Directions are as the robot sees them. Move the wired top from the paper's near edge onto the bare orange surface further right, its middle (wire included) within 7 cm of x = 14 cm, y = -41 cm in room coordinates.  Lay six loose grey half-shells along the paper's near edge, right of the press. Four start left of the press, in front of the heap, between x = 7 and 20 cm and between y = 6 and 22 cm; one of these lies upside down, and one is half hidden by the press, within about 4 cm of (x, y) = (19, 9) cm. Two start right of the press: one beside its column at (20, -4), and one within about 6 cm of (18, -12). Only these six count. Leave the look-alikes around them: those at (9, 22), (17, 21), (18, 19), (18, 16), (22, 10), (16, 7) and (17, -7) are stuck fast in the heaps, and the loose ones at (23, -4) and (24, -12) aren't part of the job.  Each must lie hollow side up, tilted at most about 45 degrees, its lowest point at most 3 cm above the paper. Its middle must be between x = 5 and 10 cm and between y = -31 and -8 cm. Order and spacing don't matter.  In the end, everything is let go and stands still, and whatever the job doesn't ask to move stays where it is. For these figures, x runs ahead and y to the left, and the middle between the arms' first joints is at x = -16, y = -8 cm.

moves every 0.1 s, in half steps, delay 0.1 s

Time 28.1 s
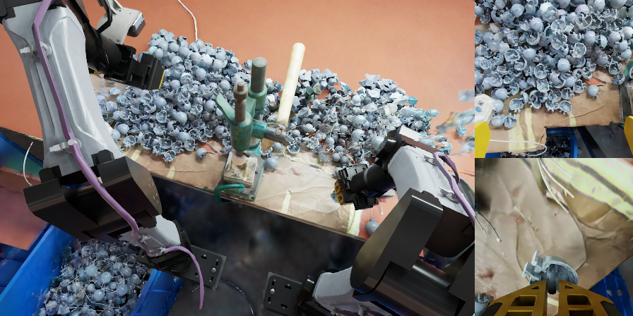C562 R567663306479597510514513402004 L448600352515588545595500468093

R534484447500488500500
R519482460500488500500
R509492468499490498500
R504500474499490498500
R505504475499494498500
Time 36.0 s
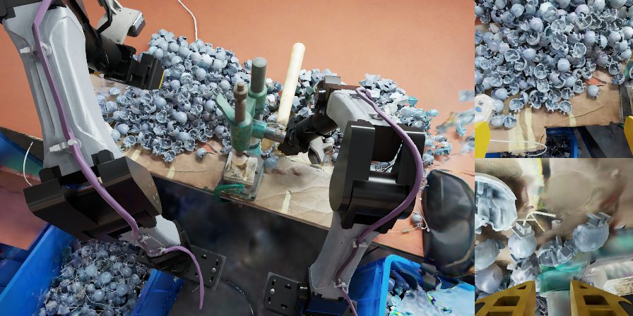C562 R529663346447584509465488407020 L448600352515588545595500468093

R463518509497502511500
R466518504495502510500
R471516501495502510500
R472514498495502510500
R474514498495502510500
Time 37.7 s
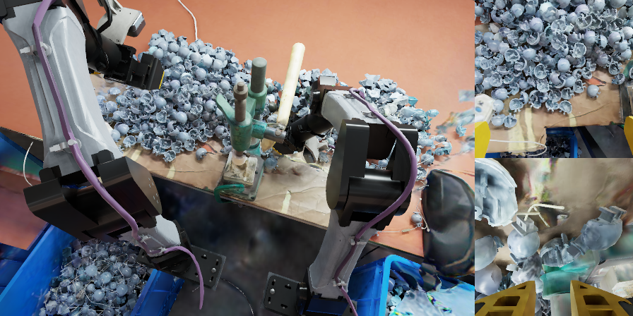C562 R527664348445583510465488407020 L448600352515588545595500468093

R482508497496502508500
R482508497496500508500
R482508497496500508500
R484508497496500508500
R484508497495500506500
R484508497495500506500
R484508497495500506500
R484508497495500506500
R484508497495500506500
R486506496497502505500
R489502497
R494502500
hold
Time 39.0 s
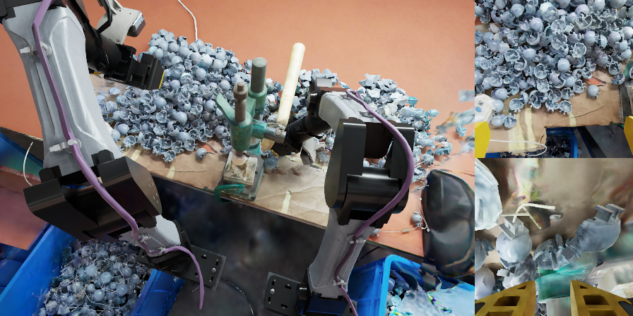C562 R525665347444582508465485407020 L448600352515588545595500468093

hold
hold
hold
hold
hold
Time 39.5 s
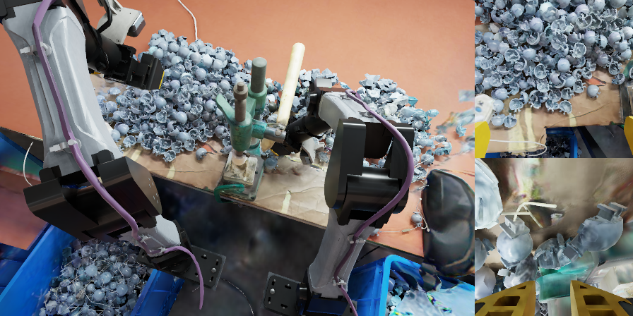C562 R525665348444582509465486408020 L448600352515588545595500468093

hold
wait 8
R496502499
R492506500
R487510500
R486512502
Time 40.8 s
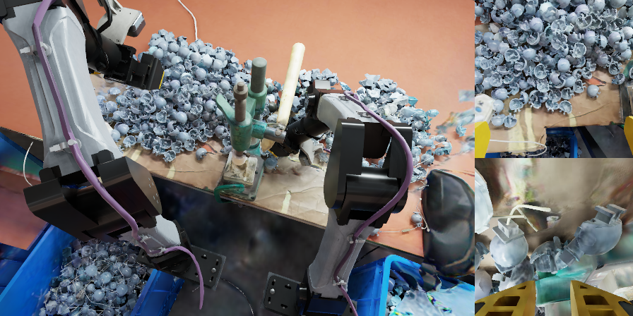C562 R524666347443582508465485407020 L448600352515588545595500468093

R491508505
R494508506
R494510506
R493510504
R492512502
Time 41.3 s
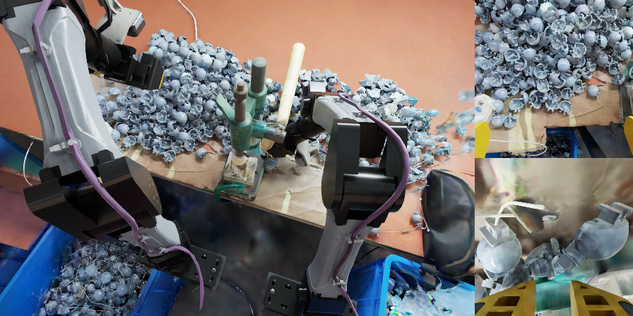C562 R521668347443582509465486407020 L448600352515588545595500468093

R495512506
R495512506
R495514504
R496514501
R498514501
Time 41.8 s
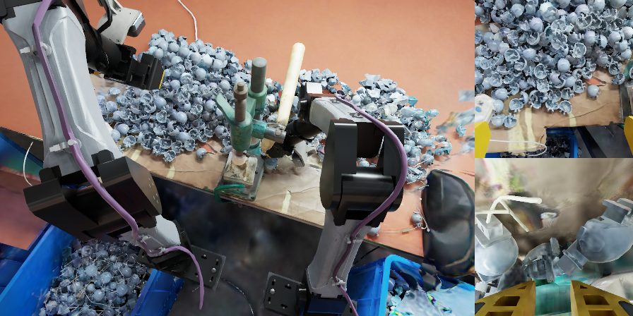C562 R520669348443582509465487407020 L448600352515588545595500468093

R501512502
R503512501
R503512501
R502512499
R502512499
R502512499
R502512499
R502512499
R502510499
R502510499
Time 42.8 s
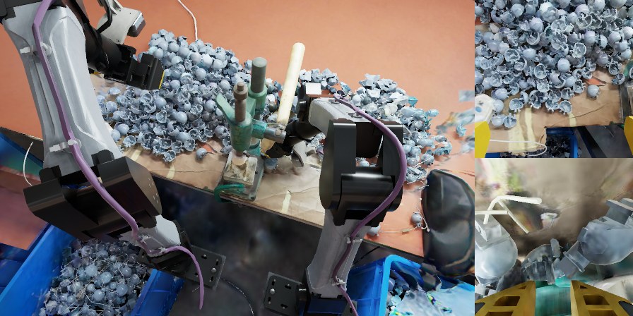C562 R520669348443582510465487407020 L448600352515588545595500468093

R502506499
R502504499
R503504501
R503504501
R503504501
R503504501
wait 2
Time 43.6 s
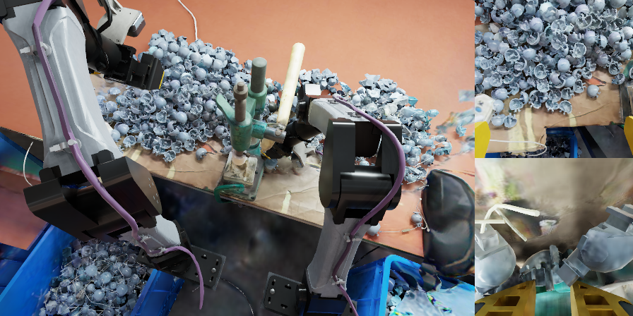C562 R520670348443582509465486407020 L448600352515588545595500468093

R503500501500500500495
R503498501500500500495
R503498501500500500494
R503498501500500500494
R503498501500500500495
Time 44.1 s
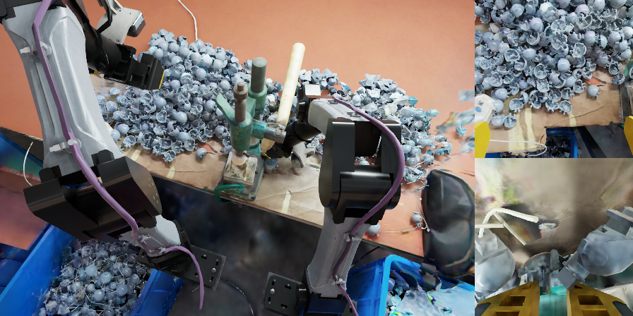C562 R520670348443582509465486407012 L448600352515588545595500468093

R503498501500500500495
R503498501500500500495
R501498502500500500495
hold
hold
